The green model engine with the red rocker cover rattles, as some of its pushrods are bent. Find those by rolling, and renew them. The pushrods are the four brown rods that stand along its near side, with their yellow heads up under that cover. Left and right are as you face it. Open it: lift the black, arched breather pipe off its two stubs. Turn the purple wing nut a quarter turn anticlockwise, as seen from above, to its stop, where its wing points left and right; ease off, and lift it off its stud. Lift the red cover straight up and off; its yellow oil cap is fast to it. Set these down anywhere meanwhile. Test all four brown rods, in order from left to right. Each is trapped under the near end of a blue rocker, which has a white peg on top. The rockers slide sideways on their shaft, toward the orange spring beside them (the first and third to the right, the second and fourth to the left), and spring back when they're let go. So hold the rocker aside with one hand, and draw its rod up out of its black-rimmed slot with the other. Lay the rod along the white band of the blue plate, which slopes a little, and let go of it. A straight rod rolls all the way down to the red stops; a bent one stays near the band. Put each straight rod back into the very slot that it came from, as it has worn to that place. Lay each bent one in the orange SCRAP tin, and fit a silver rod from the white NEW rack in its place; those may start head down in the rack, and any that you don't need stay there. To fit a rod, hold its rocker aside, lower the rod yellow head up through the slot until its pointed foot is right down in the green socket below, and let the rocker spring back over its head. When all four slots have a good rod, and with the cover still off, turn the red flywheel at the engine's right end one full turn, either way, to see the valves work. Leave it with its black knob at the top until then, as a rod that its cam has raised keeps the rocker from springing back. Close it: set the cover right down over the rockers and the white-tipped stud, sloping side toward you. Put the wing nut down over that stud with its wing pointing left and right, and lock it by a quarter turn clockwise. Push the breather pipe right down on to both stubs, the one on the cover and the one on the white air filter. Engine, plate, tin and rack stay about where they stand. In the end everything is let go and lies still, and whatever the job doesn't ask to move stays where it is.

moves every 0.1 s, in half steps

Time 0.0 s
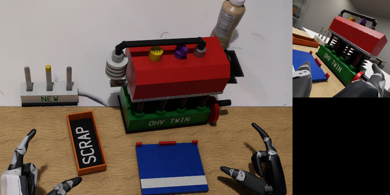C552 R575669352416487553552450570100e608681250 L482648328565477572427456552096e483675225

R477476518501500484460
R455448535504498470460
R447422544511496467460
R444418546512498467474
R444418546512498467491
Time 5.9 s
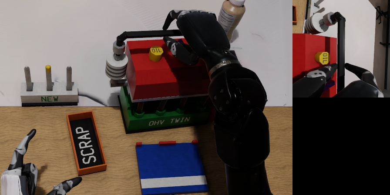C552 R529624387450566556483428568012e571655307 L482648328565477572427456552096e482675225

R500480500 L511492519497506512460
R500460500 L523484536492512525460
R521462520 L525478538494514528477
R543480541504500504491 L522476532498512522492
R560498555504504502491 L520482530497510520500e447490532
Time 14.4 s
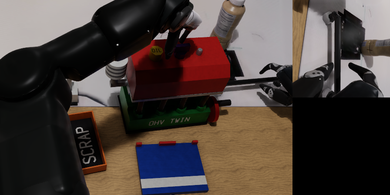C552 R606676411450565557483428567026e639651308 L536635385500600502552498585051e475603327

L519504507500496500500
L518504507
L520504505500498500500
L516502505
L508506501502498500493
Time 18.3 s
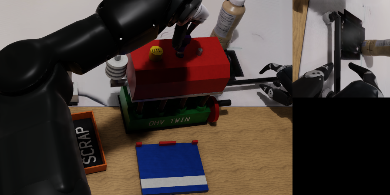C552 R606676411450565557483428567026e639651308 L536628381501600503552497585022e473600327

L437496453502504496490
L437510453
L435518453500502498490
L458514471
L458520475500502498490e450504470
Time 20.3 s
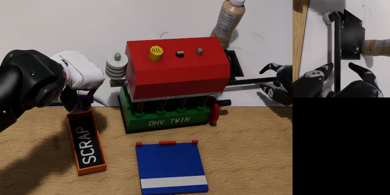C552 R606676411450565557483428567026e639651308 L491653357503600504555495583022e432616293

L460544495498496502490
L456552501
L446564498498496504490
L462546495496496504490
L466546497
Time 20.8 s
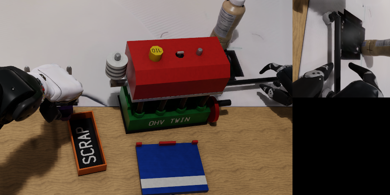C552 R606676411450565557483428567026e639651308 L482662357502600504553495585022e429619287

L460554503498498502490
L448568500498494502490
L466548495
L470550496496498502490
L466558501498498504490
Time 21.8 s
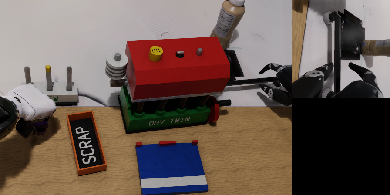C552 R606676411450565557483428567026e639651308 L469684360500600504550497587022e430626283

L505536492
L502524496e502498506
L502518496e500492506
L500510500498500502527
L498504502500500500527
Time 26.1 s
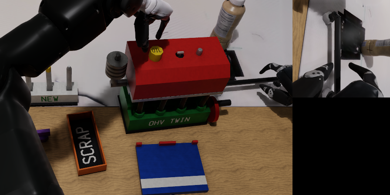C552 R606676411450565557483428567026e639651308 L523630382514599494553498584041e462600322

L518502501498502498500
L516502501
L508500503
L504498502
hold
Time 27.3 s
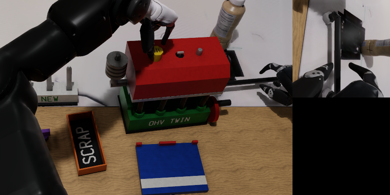C552 R606676411450565557483428567026e639651308 L527634382515599493554498584041e463603323

L500518498
L500514498
L500514498
L500508500502500502460
L500506500502500502460
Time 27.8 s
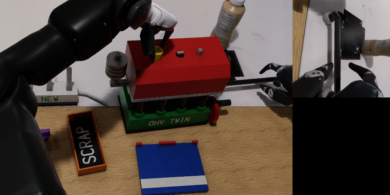C552 R606676411450565557483428567026e639651308 L527636382515599493554498584025e463604323

L500502500502498500478
L500502500500498500478
L498502502500500500478
L498494504500500498490
L500484504502500496490
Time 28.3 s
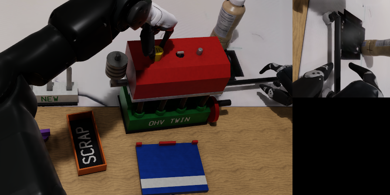C552 R606676411450565557483428567026e639651308 L527637382515599494554497584025e463604323

L498474504
L498466502
L500470502
L500476502
L498486502
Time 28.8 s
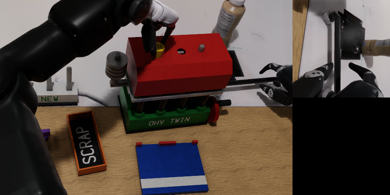C552 R606676411450565557483428567027e639651308 L527634382515599494554497584025e463603323

L498488502
L498490502
L500490502
L498492502
L500494500
hold
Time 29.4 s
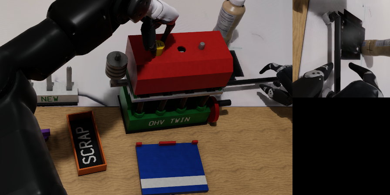C552 R606676411450565557483428567027e639651308 L527633382516599494554497584025e463602323

hold
hold
L500474500
L500448500
L502430504
L502428504
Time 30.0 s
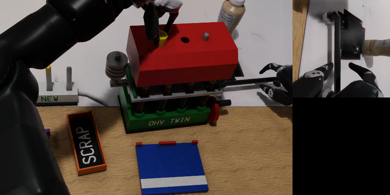C552 R606676411450565557483428567027e639651308 L527624382516599493554497584025e464597323

L502430502
L500430502
L492442529506494496490
L484456557510488495490e516462503
L481468567512484495490e520470505
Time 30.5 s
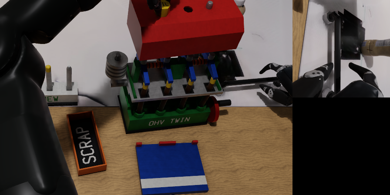C552 R606676411450565557483428567027e639651308 L525610389519598498549492587025e467588324

L471492562510484499490
L465512560510486501490
L462528555508486503490
L457544539504488502490
L454554525500490502490
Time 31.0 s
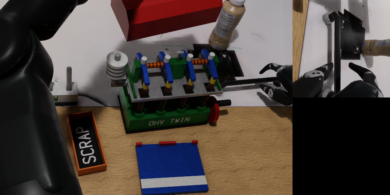C552 R606676411450565557483428567027e639651308 L516614402519598507539486591025e469589325

L448562520498488504490
L463542513500492504490
L467546510500492502490
L465556511500490502490
L455570511496488504490
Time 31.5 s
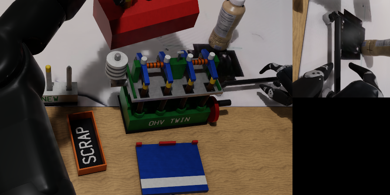C552 R606676411450565557483428567027e639651308 L508625405517598508533487594025e466595324

L459578509494484504490
L467580510496484502490
L475582508496484502490
L482584505494484502490
L488586503492484499490
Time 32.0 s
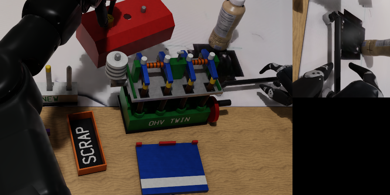C552 R606676411450565557483428567027e639651308 L501642408515599506519491598025e466604324

L492586501492484499490
L492586499492482499490
L496586498492482499490
L498584496492484501490
L500558496494490502490
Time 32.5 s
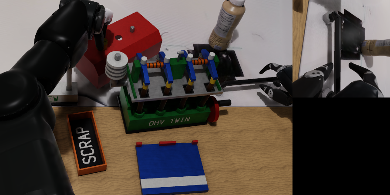C552 R606676411450565557483428567027e639651308 L499660408516599502505497600025e470613324

L502546496
L502542500e514534497
L500534500e510530497
L504530494
L504524496
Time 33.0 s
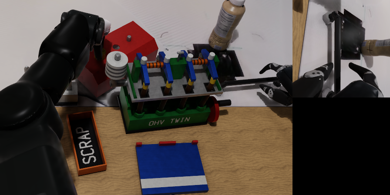C552 R606676411450565557483428567027e639651308 L499667408516599502503498600025e472618324

L504520500
L502516500
L502510500502502500524
L502504500502502502524
L502504500500502502516
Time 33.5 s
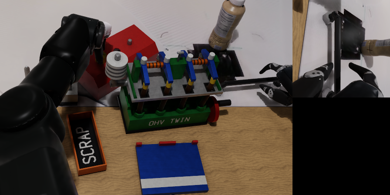C552 R606676411450565557483428567027e639651308 L499669408517599503503497600039e472619323

L500506498500500502506
L500506498
L498506498
L498506498
L496496498
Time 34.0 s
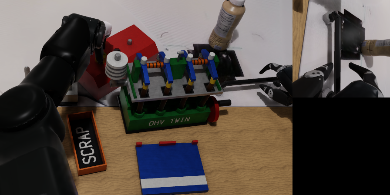C552 R606676411450565557483428567027e639651308 L500669408516599503504496600040e472619323

L496484500
L496472500
L492464499
L496472502
L498486502
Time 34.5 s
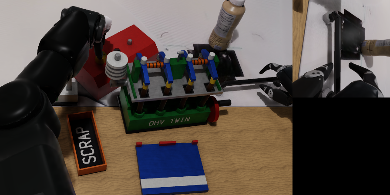C552 R606676411450565557483428567027e639651308 L499664408515599503504496600040e471617323

L500496500
hold
hold
hold
hold
R481486481507496488500 L508490497498504498517
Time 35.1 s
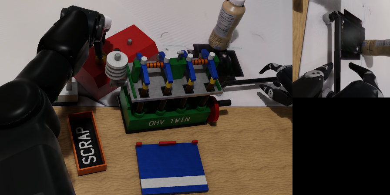C552 R605675411451565558481428566027e640651307 L499664408516599502504497600044e471616324

R465474461512490479500 L519480493496506498517
R463474455509490481500 L520476496498508498509
R469476454510492479500 L522474498498508498500
R466472449512490477500 L522476496496508498500
R465474453510490479500 L520476497498508498500
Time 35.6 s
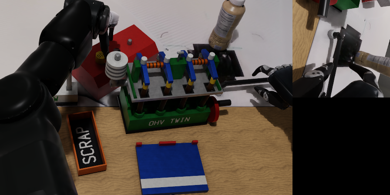C552 R596667401459568561462427557027e645652301 L503659406518598498509500600054e471613324

R467474453510492479500 L522476498498508498500
R462472449512490477500 L524478496498508498500
R462472451512490479500 L524478496498508498500
R461472453512490479500 L523478494498508498500
R457470453512492479500 L525476494498510498500
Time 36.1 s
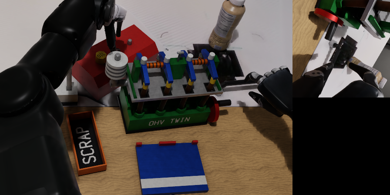C552 R586659389468569565444431546027e649651299 L507654405520598495514503599054e472610325

R457470455509492481500e490514493 L523478494498510498500
R451474456512490479500e480522495 L520478496498508498500
R443478452511490481500 L523478494496508498500
R439484451509490483500 L523478494496508498500
R437484457509490481500 L523476494498508498500
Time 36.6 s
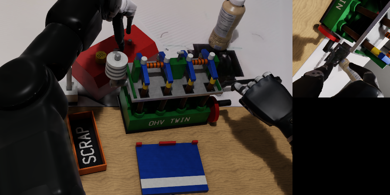C552 R575654379478569569428441536027e646654299 L512648403521597490521505598054e473607326

R433482461512490477500e455522515 L523476492496510498500
R436480467511490481500e449526512 L521480492496510498500
R428484469511490483500 L521478492498508498500
R426488472512492479500 L521478488496508498500
R428488477509490481500 L519480487496508498500
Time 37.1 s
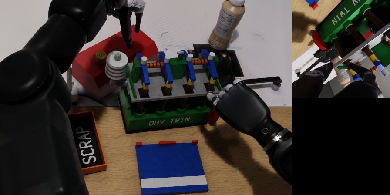C552 R560651372489566575415455527027e635657304 L516643400522596485527508596054e474604327

R423484480511490481500 L521478488498510498500
R423486484514492475500 L523478486498510498500
R429488483511490481500 L519480487498510498500
R425486486513490481500 L511488485496510498500
R425488490514494475500 L505494480496510498500
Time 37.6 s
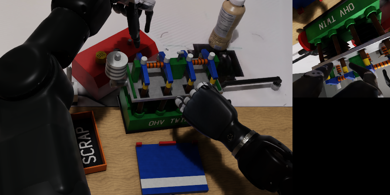C552 R545650368498559581406471518027e622655312 L520639396523595480535511593054e475602327

R429488489510492479500 L501496484496508500500
R428484493511492481500 L499498482496508500500
R436488499514494479500 L499500480496508498500
R438490499512494479500 L499500480496508498500
R458490499507496486500 L497502488498506500500
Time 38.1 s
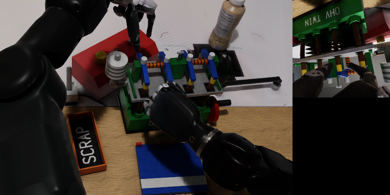C552 R530648367504552585402488512027e608651319 L520638391523594476541513590054e472602327

R466488503507498490500 L501502490498506500500
R471492506507498488500 L503502488
R471494506507498488500e476470522 L501502488498504500500
R476494504507498490500e480470523 L499502490e490488497
R479492506507498492500 L498502494498504500500e490486497
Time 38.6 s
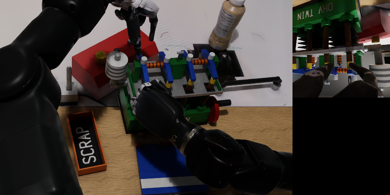C552 R524648368508547588401496511027e603647323 L521638388524593473544514588054e471601326

R481492507504498494500 L494504496
R482494505504498494500 L498500496
R482494503504498494500 L498502496500502500500
R484496501502500494500e485480513 L500502498
R490496501e491482511
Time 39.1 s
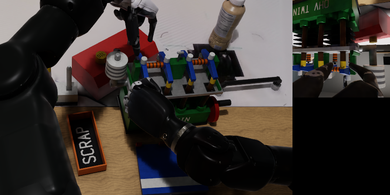C552 R521647369509545589401501510027e599644325 L520637388523593473545515588054e470600326

R494494502
R498496500
hold
hold
L500516500
L500530500
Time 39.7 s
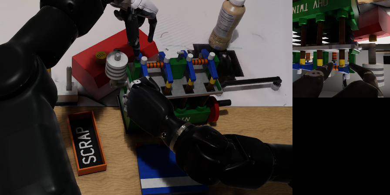C552 R520647369510544589401501510027e599643325 L520638388523593473545514588054e470601326

L498530500
L498524500
L508510505
L518502505
L528500506
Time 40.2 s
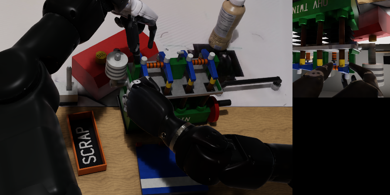C552 R520647369510544589401501510027e599643325 L522642388523593472546515588054e471603326

L527500508
L525498508
L523498508e518486507
L524498506e518486507
L516498505
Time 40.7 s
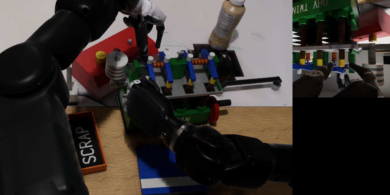C552 R520647369510544589401501510027e599643325 L525642389522593472546516588054e474601327

L520498505
L522498506
L524496506
L520496503
L514498503
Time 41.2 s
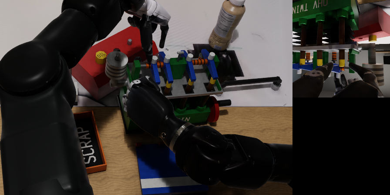C552 R520647369510544589401501510027e599643325 L527642389522593472545516588054e476601328

L510498503
L510496503
L510498503
L510498503
L508498503
L504498502
hold
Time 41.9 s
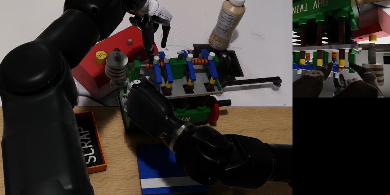C552 R520647369510544589401501510027e599643325 L528642390522593472545515588054e477601328

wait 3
R501504510
R503508518
R504508522
R506506521
R505504514
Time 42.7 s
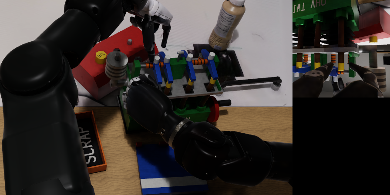C552 R520648372509544589401501510027e599642326 L529642390522594472545515588054e477601328

R505504514
R503504514
R505504512
R503502510e508490507
R503502510e508490507
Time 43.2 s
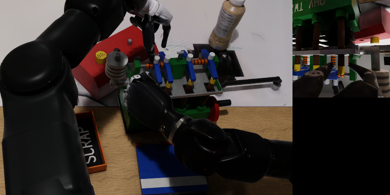C552 R521649374510545589401501510027e600642326 L529642390522594472545515588055e477601328

R503500508502498500471
R504500504500500500471
R504500504500500500493
R502500502500500500493
R502502502500500500493
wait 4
R500494496504500498493
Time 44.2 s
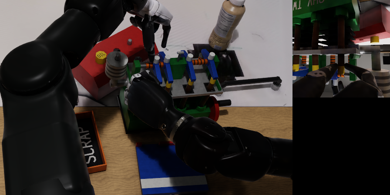C552 R521649375509544589400500509011e601641327 L529642390522594472545515588055e477601328

R499488492506500498493
R498478494506500498493
R500470496
R500454498
R500442500
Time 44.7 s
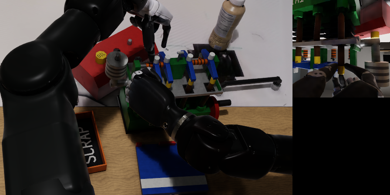C552 R521645374509543590400501510011e600639328 L529642390522594472545515588055e477601328

R500424502
R500416504
R500410504504500502493
R498410502
R507440492495502516493e505460516
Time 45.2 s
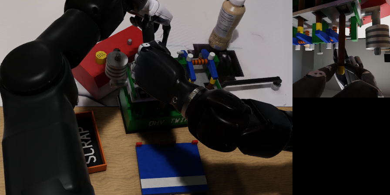C552 R522628375510544589401501511011e599629333 L529642390522594472545515588055e477601328

R515472483488506527493e514496503
R526500478484510531493
R526518472478510532493
R528534470476510532493
R528540472476510530493
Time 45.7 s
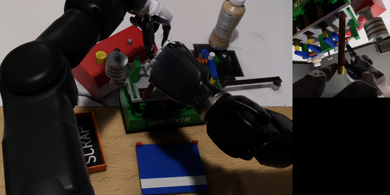C552 R528628370502559580406475521011e603635329 L529642390522594472545515588055e477601328

R530550474476512530493
R530552474476512530493
R530560472474512530493e505594434
R530560472474514530493e498600424
R527566466470514530493
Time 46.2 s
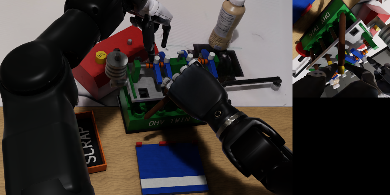C552 R537640365494574567418458539011e605653317 L529642390522594472545515588055e477601328

R525566464470514530493
R528560468472516530493e487582407
R528560468474516528493e480582396
R523562462472516530493
R523562460470516530493
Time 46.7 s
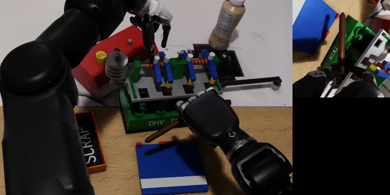C552 R545654358483584551436451560011e603669298 L529642390522594472545515588055e477601328

R525556462472516528493e471552400
R523554462472516526493e460546395
R519554457470518528493
R517550459472518528493
R519546461472520528493e458520413
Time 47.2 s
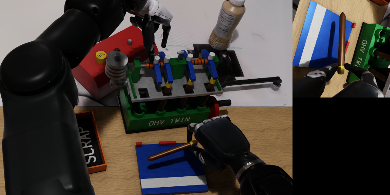C552 R551667350471589535458455579011e598678278 L529642390522594472545515588055e477601328

R519544463472520526493e452516414
R513542461472520528493
R511542463472520526493
R514540467472520524493
R512538467472520524493e454496442
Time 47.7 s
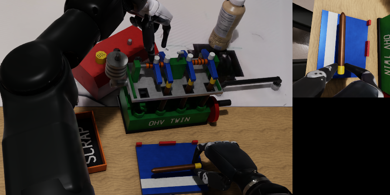C552 R556678342457588521481468593011e590680263 L529642390522594472545515588055e477601328

R508540479483512515493e464496447
R497544486491504507493
R497536492
R500526494
R498514496
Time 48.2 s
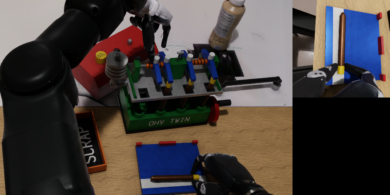C552 R556686339453586518487473595011e587679255 L529642390522594472545515588055e477601328

R498510498
R500502500502500500525
R500494502502500500525
R498484500502498500516
R494478498500498500505
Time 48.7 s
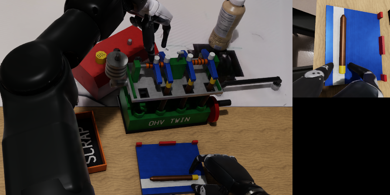C552 R556686339453587518487473595026e587679255 L529642390522594472545515588055e477601328

R496466500
R498454504
R498464506
R498482506
R498494502
